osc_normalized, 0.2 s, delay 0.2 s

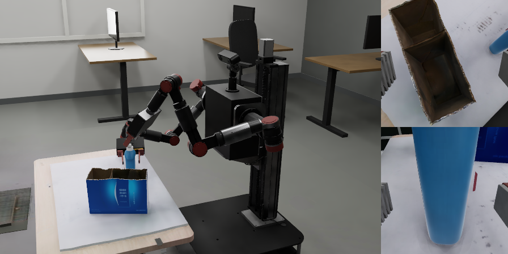R 548 -77 90, 22 93 -29, 97 -23 0, 70. L 606 207 314, 41 -39 -82, -68 -73 1, 70. Base. Camera 955 1745 939, -35 -87 -34, -93 37 0

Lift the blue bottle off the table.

[0.011, 0.051, -0.015, 0.000, 0.000, 0.000, -1.00, -0.028, -0.060, 0.003, -0.008, 0.001, -0.050, -1.00, 0.000, 0.000, 0.000]
